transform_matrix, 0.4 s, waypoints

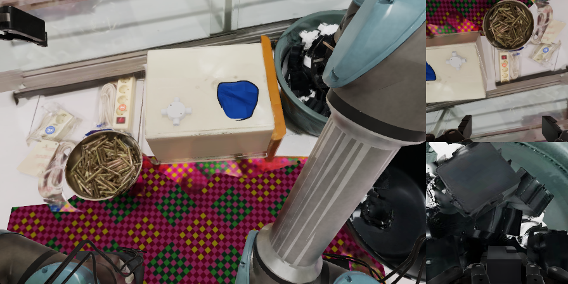R 623 -349 161, 0 0 -100, -7 100 0, 40. L 378 305 600, 46 1 -89, 0 100 1, 88. Camera 75 -11 949, 37 2 -93, 3 -100 -1
right matrix: -0.997 -0.075 -0.003 0.623 -0.075 0.997 0.003 -0.349 0.003 0.004 -1.000 0.161; gripper: 0.040
left matrix: -0.888 0.004 0.459 0.378 0.009 1.000 0.007 0.305 -0.459 0.011 -0.888 0.600; gripper: 0.088

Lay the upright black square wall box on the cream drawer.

right matrix: -0.997 -0.075 -0.002 0.620 -0.075 0.997 0.003 -0.332 0.002 0.003 -1.000 0.283; gripper: 0.000
